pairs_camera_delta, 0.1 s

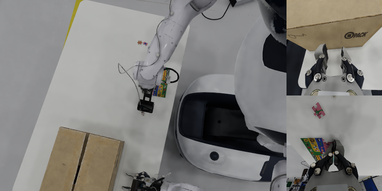R 19 -30 991, 2 22 97, -98 -21 6, 0. L -63 325 801, -90 -11 42, 26 -91 33, 41. Camera 968, 0 -23 -97

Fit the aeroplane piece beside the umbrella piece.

R: position x=-2 y=-1 z=-4 rotation rx=+0.0 ry=+0.2 rz=+0.1 | L: position x=+0 y=+0 z=+0 grip=+1
